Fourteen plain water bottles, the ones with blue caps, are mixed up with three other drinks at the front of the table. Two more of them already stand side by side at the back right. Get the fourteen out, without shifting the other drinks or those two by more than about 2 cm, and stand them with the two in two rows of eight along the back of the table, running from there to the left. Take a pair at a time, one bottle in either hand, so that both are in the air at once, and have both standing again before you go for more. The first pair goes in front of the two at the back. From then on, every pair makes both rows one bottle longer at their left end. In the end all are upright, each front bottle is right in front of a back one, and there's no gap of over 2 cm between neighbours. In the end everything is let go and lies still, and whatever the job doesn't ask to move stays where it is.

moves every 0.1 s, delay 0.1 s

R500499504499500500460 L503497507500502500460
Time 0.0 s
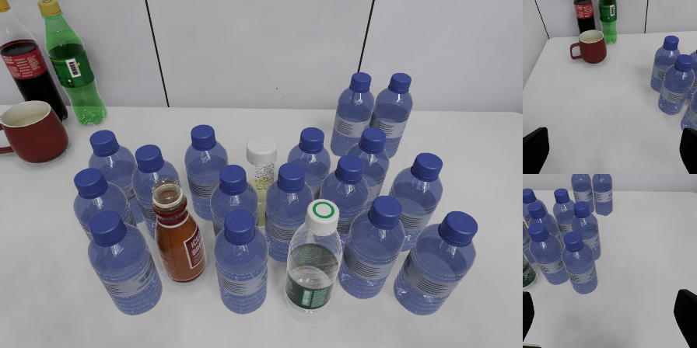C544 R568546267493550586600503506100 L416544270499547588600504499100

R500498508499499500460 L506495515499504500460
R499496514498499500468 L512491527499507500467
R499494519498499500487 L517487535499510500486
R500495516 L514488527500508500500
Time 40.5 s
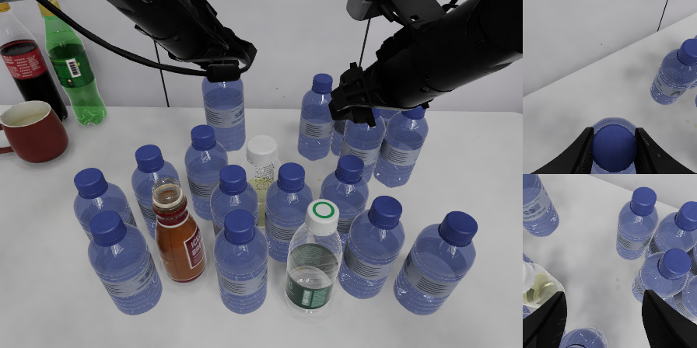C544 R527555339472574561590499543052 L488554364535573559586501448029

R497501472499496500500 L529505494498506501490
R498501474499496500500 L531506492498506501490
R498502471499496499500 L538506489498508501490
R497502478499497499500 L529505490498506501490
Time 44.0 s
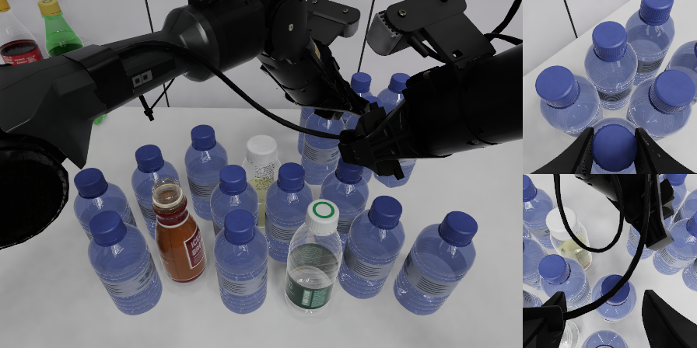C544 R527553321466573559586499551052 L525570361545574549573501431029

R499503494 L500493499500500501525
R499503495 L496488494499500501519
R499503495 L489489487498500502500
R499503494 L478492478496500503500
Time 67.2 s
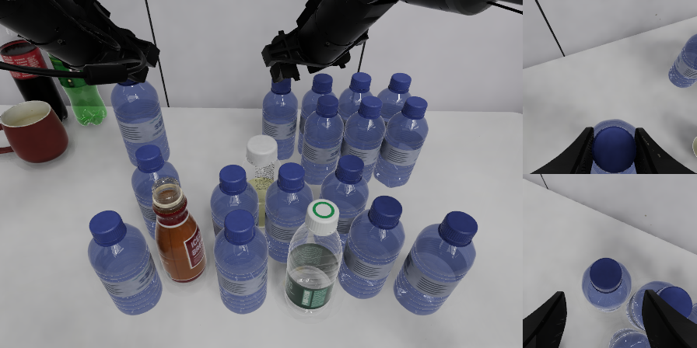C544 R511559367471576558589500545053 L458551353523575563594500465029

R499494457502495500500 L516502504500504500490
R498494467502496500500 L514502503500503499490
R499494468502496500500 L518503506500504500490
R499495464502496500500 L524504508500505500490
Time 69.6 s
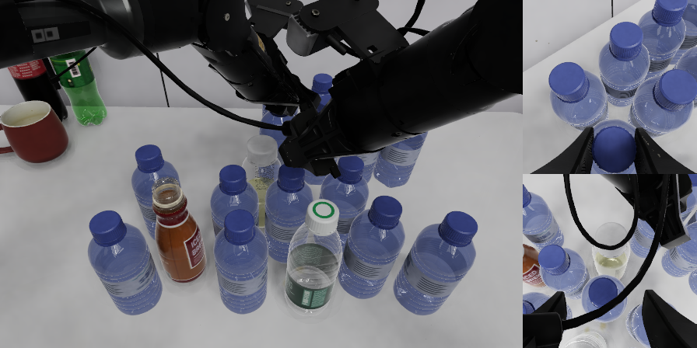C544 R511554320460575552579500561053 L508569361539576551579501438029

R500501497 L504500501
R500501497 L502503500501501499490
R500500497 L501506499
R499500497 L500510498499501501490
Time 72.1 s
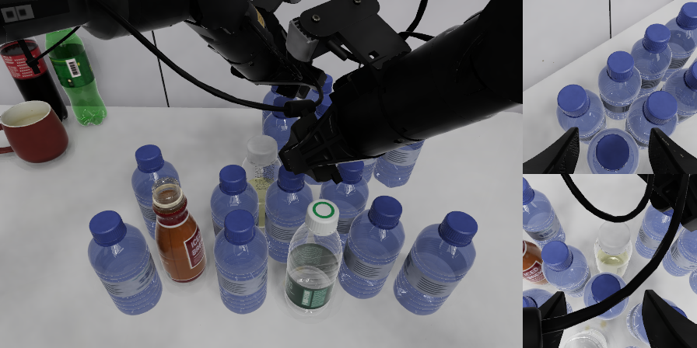C544 R511554319460575552578499562053 L508559360543572555579500439052

R499501502 L472503472495499503500
R499502502 L468504472496498503500
R499502502 L463503470496498503500
R499502502 L471504479497498502500
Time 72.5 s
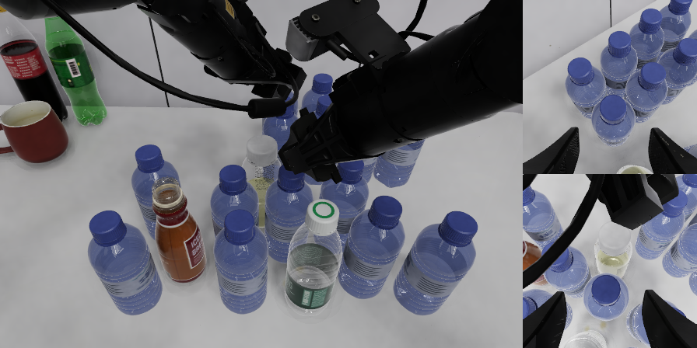C544 R511554319460575553578499562053 L500554351542573554579500439052

R499503502 L469506480497497502500
R498504503 L465508478497497502500
R498504503 L459508473496496502500
R498504502 L468508479497497502500
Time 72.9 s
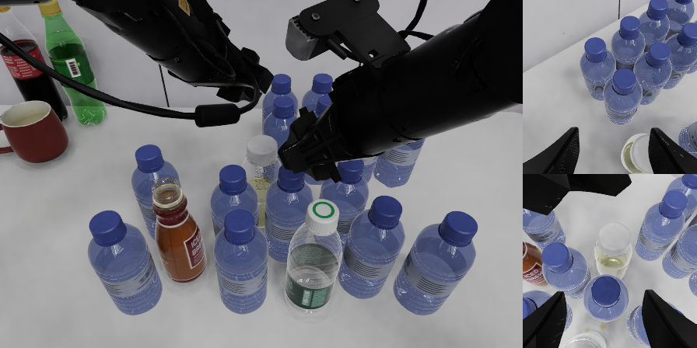C544 R511554319459575553578499562053 L491551344540573556581500441052

R498505503 L468510478497497502500
R498505503 L465513476496496503500
R498506503 L460515472495496503500
R499505502 L470514479496497503500
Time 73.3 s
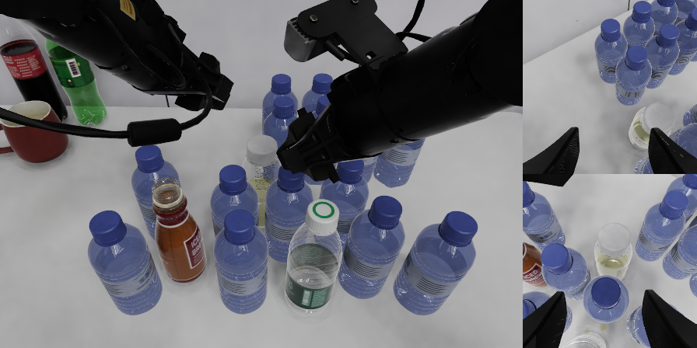C544 R511554320459574553578499562053 L481550338538573557583500444052

R498505502 L469517479496496502500
R498506503 L466519477495495502500
R498507503 L469519479495496503500
R498507503 L471524483495495503500
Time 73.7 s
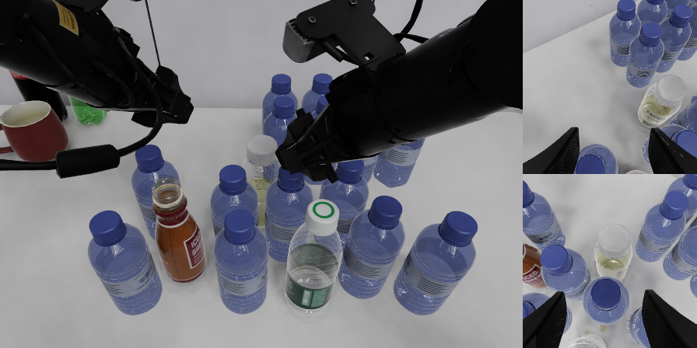C544 R510555320459574553578499562053 L472550332535573558585500448052

R498507503 L475528485495496502500
R499506502 L480528487495497502500
R499506502 L486528492495498502500
R499507502 L492527495496498502500
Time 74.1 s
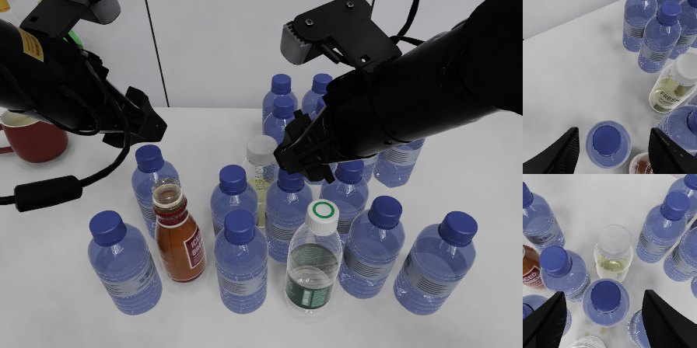C544 R510555320459574553578499562053 L465554329532574559587501451052

R499507502 L495527496495499502500
R499507502 L495527496495499502500
R499507502 L495523495495499502500
R499508502 L495520495495499502500
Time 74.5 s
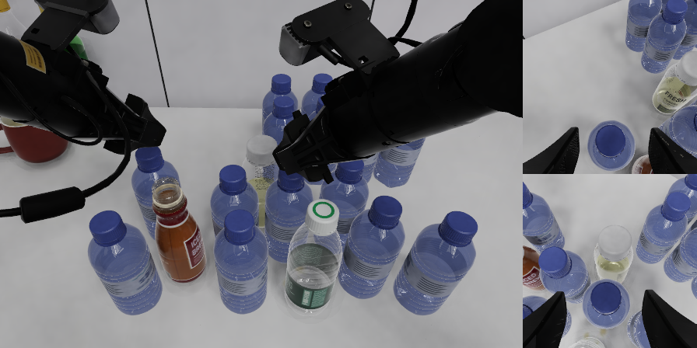C544 R510556321459574553578499562053 L465556330533573560588500452052

R499508502 L496516495496499502500
R499508502 L496513496496499502500
R500507501 L496514496496499502500
R500508501 L496512497497500502500
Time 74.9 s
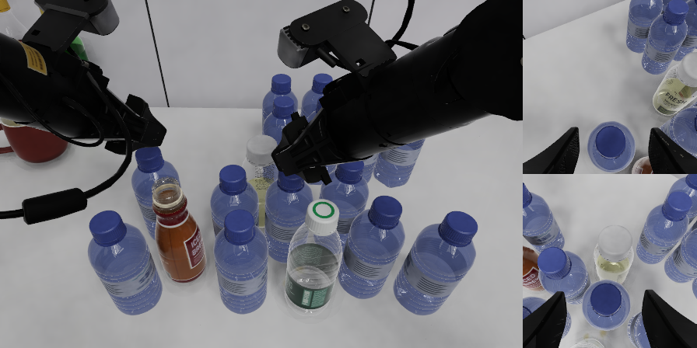C544 R509556321459574553578499562053 L465556330533573560588500452052

R500508502 L497509497
R499507502 L497510497
R500506502 L496510497
R500506501 L496512496497500501500
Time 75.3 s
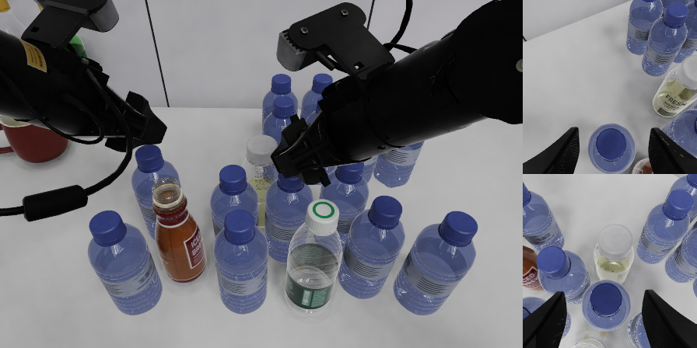C544 R509557321459574553578499562053 L465555330533572561588500452052

R500505501 L496512496497500502500
R500505501 L496513496497500502500
R500505501 L496513495496499502500
R500505501 L496513495496499502500
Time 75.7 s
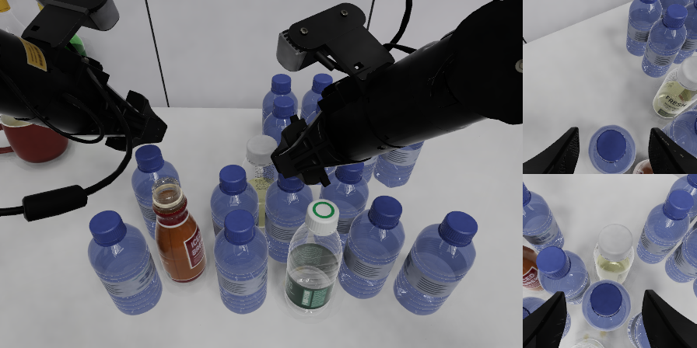C544 R509557321459574553578499562053 L465555331533572561588500452052

R500505501 L496513495496499502500
R500505501 L496514495496500502500
R500505501 L496513495496500502500
R500504501 L497513495496500502500
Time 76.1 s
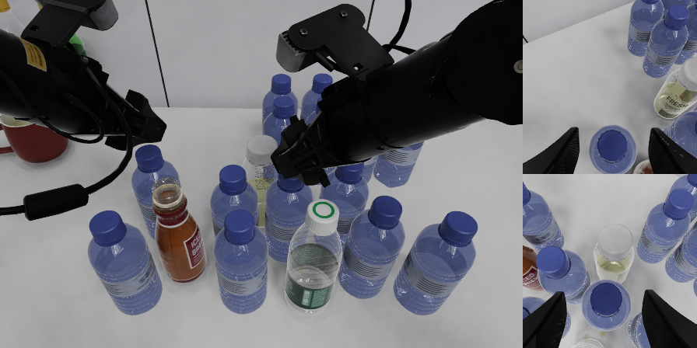C544 R509557321459574553578499562053 L465555331533572561588500453052

R500503501 L496513495496500502500
L496514495496500502500
L496513495496500502500
L496513495496500502500
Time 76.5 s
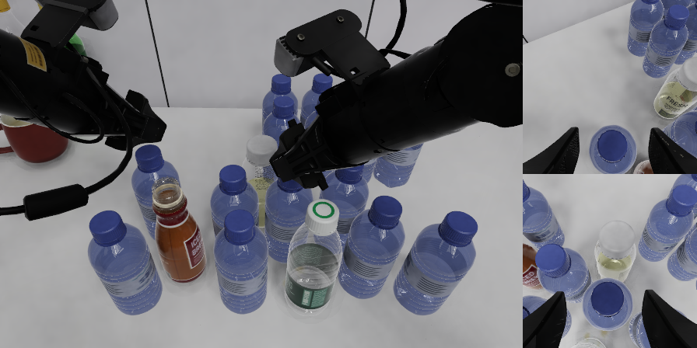C544 R509558321459575552578499562053 L465555331533572561588500453052

L496514495496500502500
R499502501 L496524495495500502500
R499505502 L496535496493500503500
R498508504501500501500 L496547496492500504500
R498509504 L496554495491499504500
R499508503 L495547494492499503500
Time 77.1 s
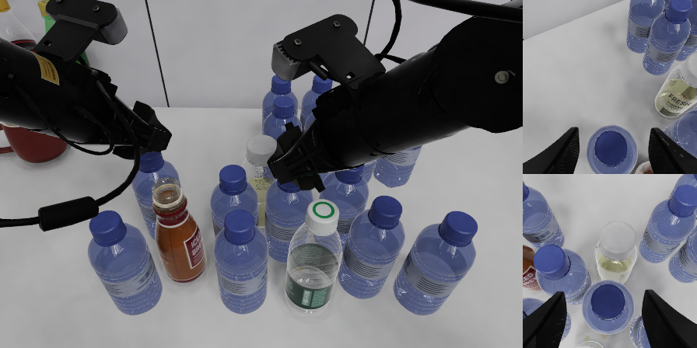C544 R508560322459575552578499563053 L466560331532573560588501452052

R499508503 L494542494493499503500
R499509503 L494537493493499503500
R500509503 L494535492493499503500
R500510503 L493528492494499503500
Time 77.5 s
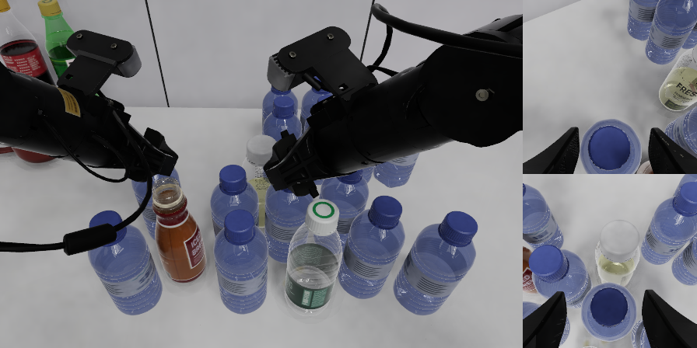C544 R507563323458574552578499563053 L466568332532575558588501452052

R500510503 L493522492495499502500
R500509503 L493519493495499502500
R501508502 L493517493495499502500
R501508502 L494514494496499502500
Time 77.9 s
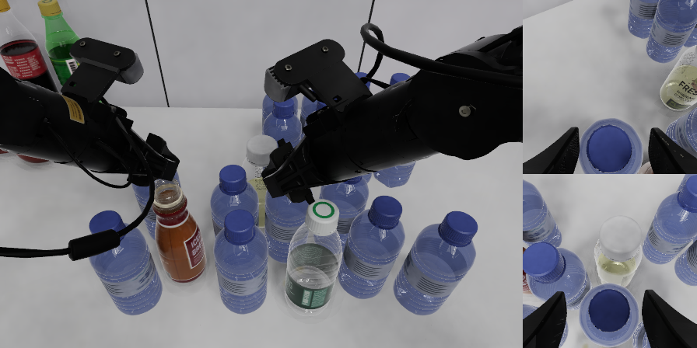C544 R507566323458574552578499563053 L466569332532574559588500452052

R501507502 L494514494496499502500
R501507502 L495512495497499502500
R501506502 L495510496
R502505501 L494510496497499501500
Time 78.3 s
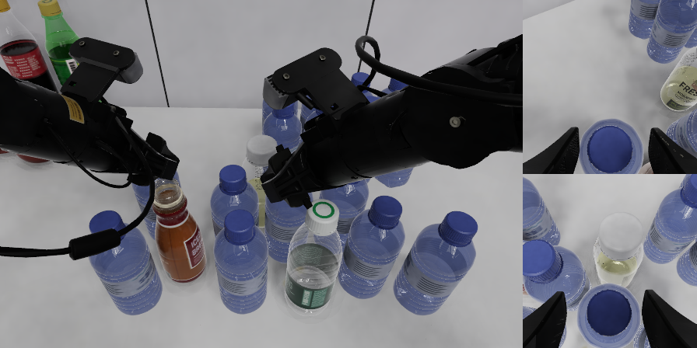C544 R507568324458574552578499563053 L466569332532574559588500453052

R502503501 L495511495497500501500
R502502500 L495511495497500502500
R502501500 L495511495497500501500
L495512495496499501500
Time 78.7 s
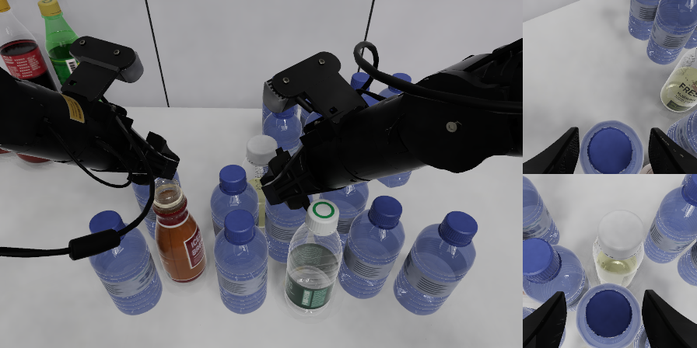C544 R507568324458574552578499563053 L466569332532574559588501452052

L494512495496499501500
R502501500 L494512494496499502500
L494512494496499502500
L495512494496499502500
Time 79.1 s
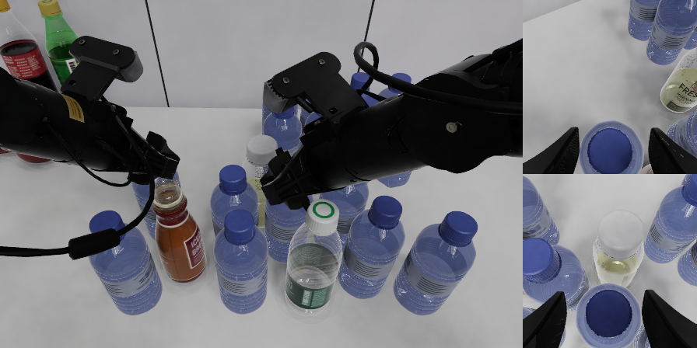C544 R507568324458574552578499563053 L466569333532574559588500452052

L494512494496499502500
L494512495496499502500
L494512494496499502500
L494512494496499502500
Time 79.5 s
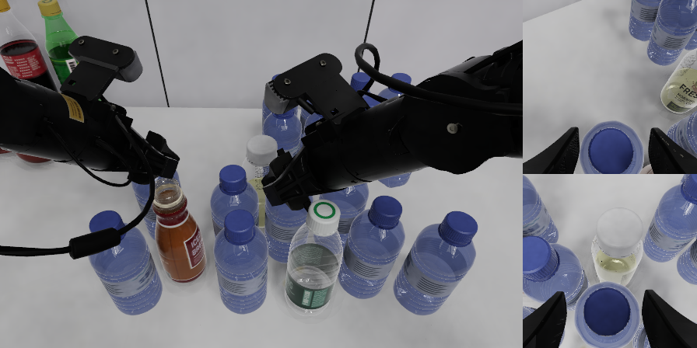C544 R507569324459574552578499563053 L466569333532574559588500452052

R500499500500500500460 L494512494496499502460
R500499500500500500460 L494512494496500502460
R500499500500500500472 L494512494496500502471
R500500500500500500482 L494512494496500502482
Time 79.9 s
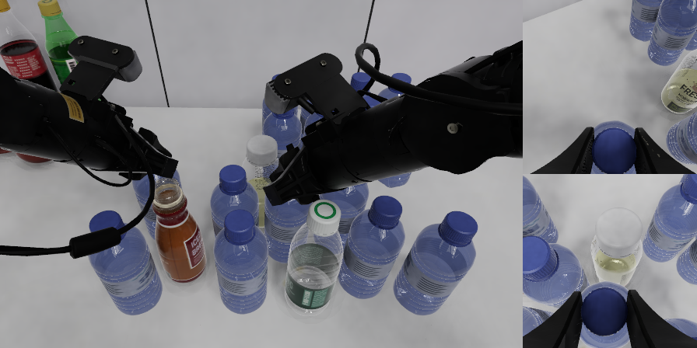C544 R507569324459574552578499562029 L466569333532574560588500453029

R500499500500500500482 L495512494496500502482
R499499500500500500482 L495512494496499502482
L495512494496499502490
L494512494496499502490
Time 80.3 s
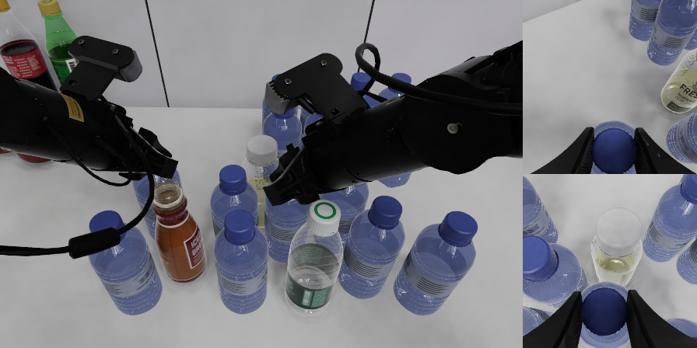C544 R507569324459574552578499562029 L466569333532574559588500453029

R498495502501500501490 L496508496498500501490
R497490503503500502490 L497504498499500501490
R497481504503500502490 L497497500500500500490
R496473504504500503490 L497490501
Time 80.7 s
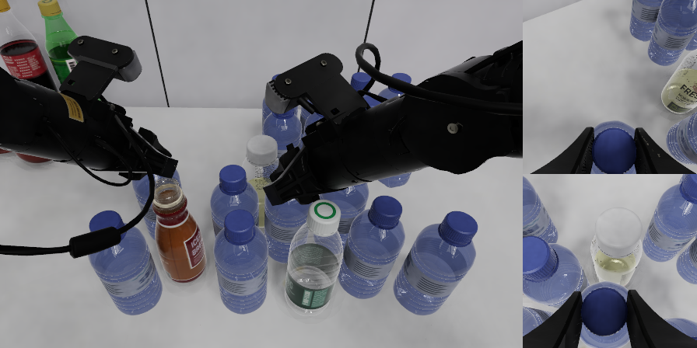C544 R507569324459575552578500562029 L466569333532574559588500453029

R496464504504500503490 L499479508
R496456505505500503490 L501468515500498500490
R495455506506500504490 L505467526
R495458507507499504490 L507473533
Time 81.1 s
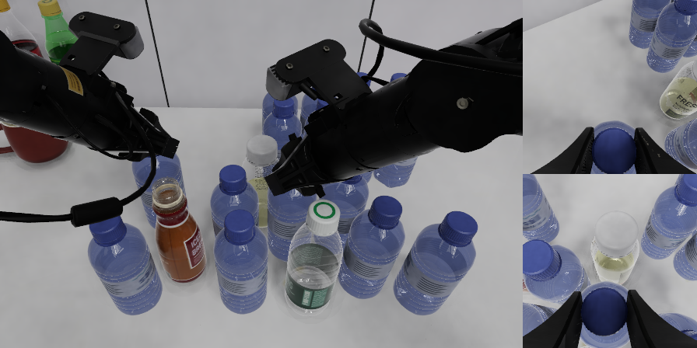C544 R508565324460576551579500562029 L467562336532574559588501452029

R495464506507499504490 L506484532499498500490
R494467506507499504490 L508493534
R494468506507499505490 L511497535
R494469506507499505490 L514498537
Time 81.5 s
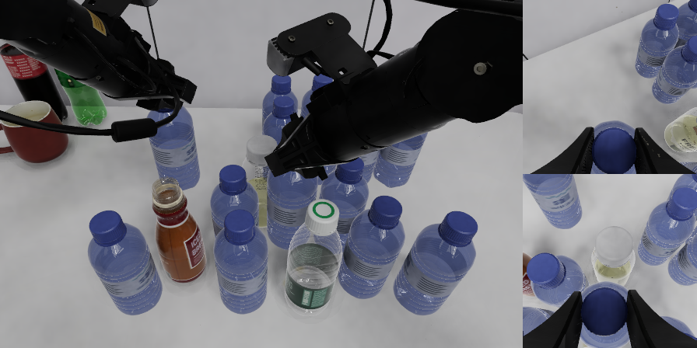C544 R508560324460575552579500561029 L470556348530574560589501454029

R494469506507499505490 L515499538
R494470506507499505490 L516499539
R494470506507500505490 L516500539
R494470506507500505490 L517502537
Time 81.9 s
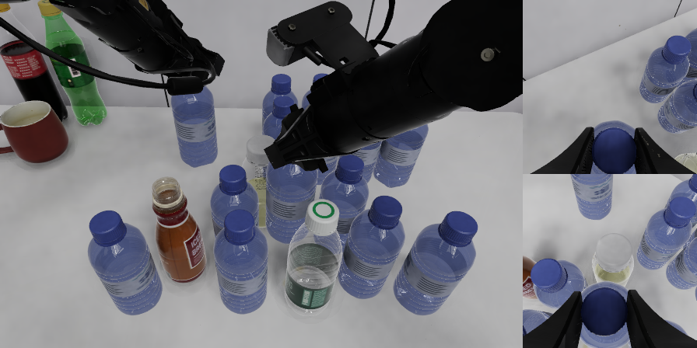C544 R507558324459574553579499562029 L476556361530574560589501454029

R494470506507500506490 L519505535
R494471506508499506490 L518506530
R494474505507499505490 L522510524500502499490
R494477504506499504490 L525513518
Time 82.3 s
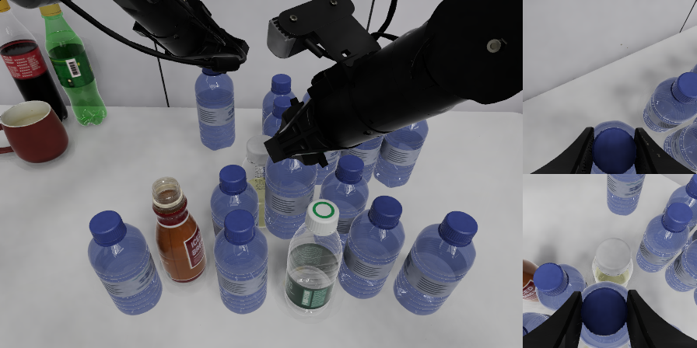C544 R507556325459574553579499562029 L483559373530574560589501454029

R494478504506500504490 L524513514500503499490
R495481504505500504490 L520514508
R496483504505500504490 L514512505500502499490
R496484503505499503490 L511510503
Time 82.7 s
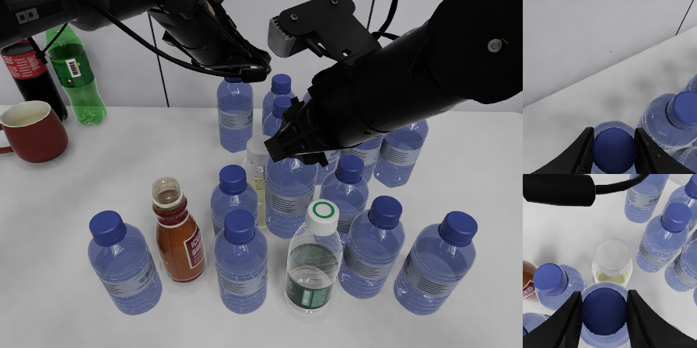C544 R507556325459574554579500561029 L490565378531575558588501452029

R496485503504499503490 L509506503
R496485503504499503490 L508501502
R496486503504499503490 L505499502502501498490
R496487502504499503490 L503501501
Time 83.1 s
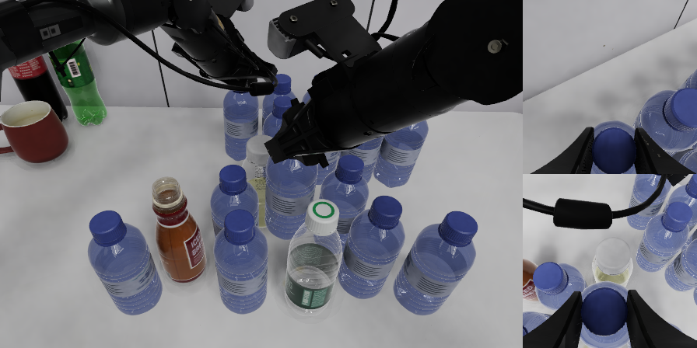C544 R507556325459574553579499562029 L492569378531576557587501451029

R496488502503499502490 L502504500500501500490
R496489502503499502490 L501507499
R496488503503500502490 L501508498
R495488503504500503490 L501508499
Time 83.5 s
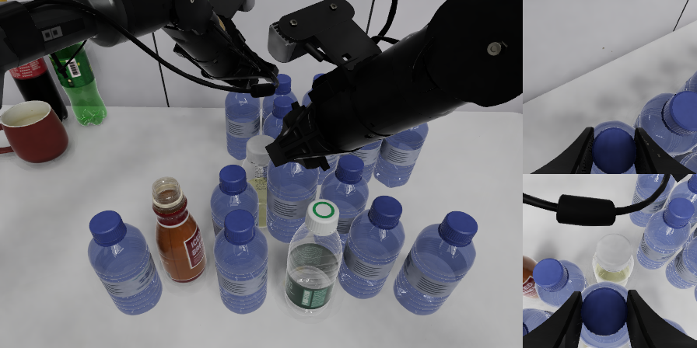C544 R508557324459575553579499562029 L492569379532575558587501451029

R495487503504500503490 L501508498
R495487504504499503490 L500508498
R495486505504499503490 L500508498
R495486505504499503490 L500508498
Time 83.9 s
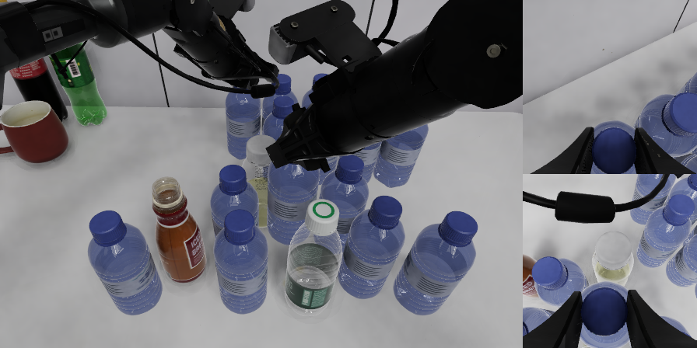C544 R508557324460575552579500561029 L492569379532575558587501451029

R495486504504499503490 L500508498
R495485504505499503490 L500508497
R495485504505499503490 L500508497
R495485504504500503490 L500508498
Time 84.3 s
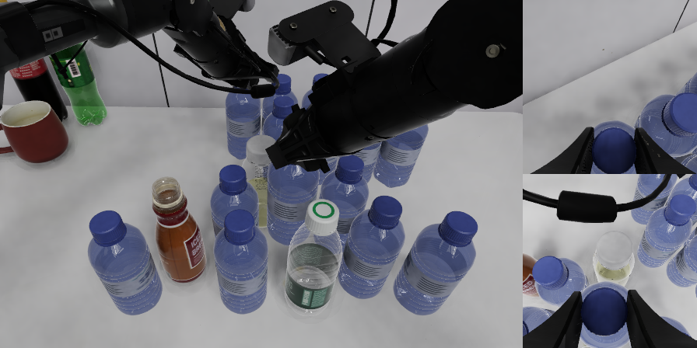C544 R508558324459575552579500562029 L492569379532574558587501451029

R495485504504500503490 L500508497
R495485504504500503490 L500508497
R495485505505499503490 L500508497
R495485505505499503490 L500508497
R495485505505499503490 L500501498499500500525
R495485504505499503490 L500494499499499500525
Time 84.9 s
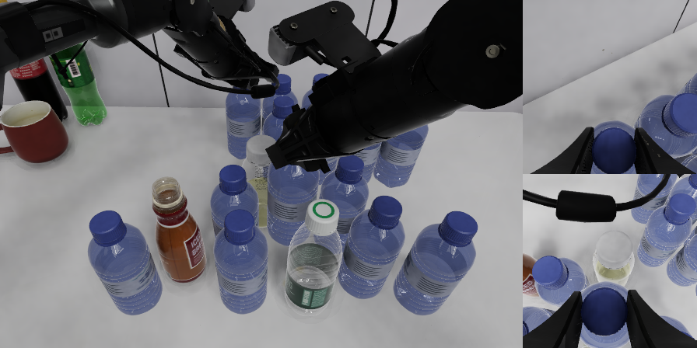C544 R508558324459575552579500561029 L493569379532574559587501451031

R495485504505499503490 L498486494499500500519
R494485505505499503490 L494482488
R495485505505499503490 L488484475496500502500
R495485505505499503490 L483487465496500502500
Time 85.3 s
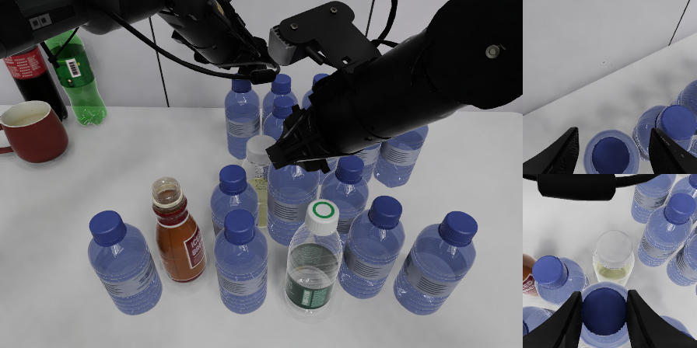C544 R508558324460575552579500561029 L492562379534572561587500451053

R494485505505499503490 L484494466495501502500
R495480504505499503490 L485500464496501502500
R496475503505499503490 L485504461497501502500
R496471503505499503490 L484506456497502501500
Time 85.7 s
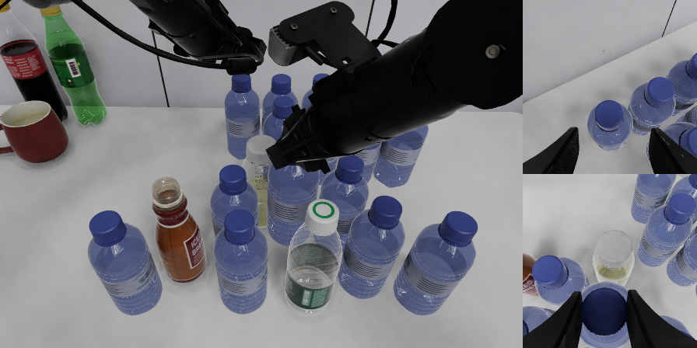C544 R508558324460576552579500562029 L488556368533573560587500451053

R496470504505500503490 L488506465497502501500
R496463504506500504490 L488507465498502501500
R497457503506500504490 L487508461497502501500
R498453502506499504490 L486509455497502502500
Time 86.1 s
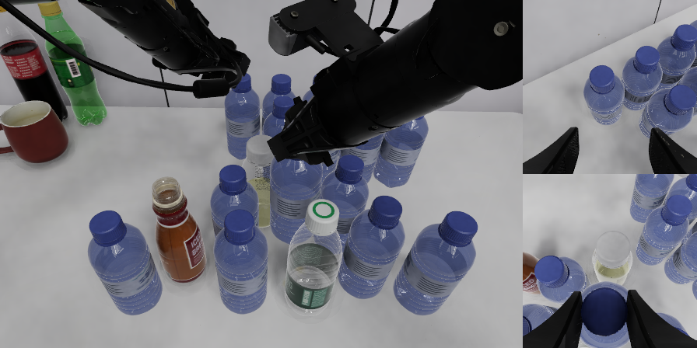C544 R508555323461576551579500561029 L484555357534573559586500449053

R498458502506499504490 L489508464497502502500
R498457502506499504490 L488508464497502501500
R497455502505499504490 L486509461497502501500
R497451502505499504490 L484510455497503502500
